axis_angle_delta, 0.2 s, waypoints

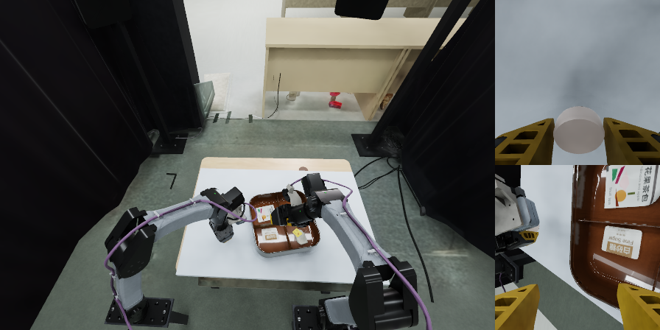R 274 -160 164, 7 62 -78, 22 -77 -59, 59. L 262 54 65, -1 0 -100, -82 -58 1, 35. Camera -46 -70 870, 63 4 -78, 4 -100 -2

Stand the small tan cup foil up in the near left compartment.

right position: 0.0 0.0 0.0; rotation: 0.96 0.18 0.22 0.1
left position: 0.4 -0.3 1.0; rotation: -0.61 -0.79 0.00 1.8; gripper: 3.1
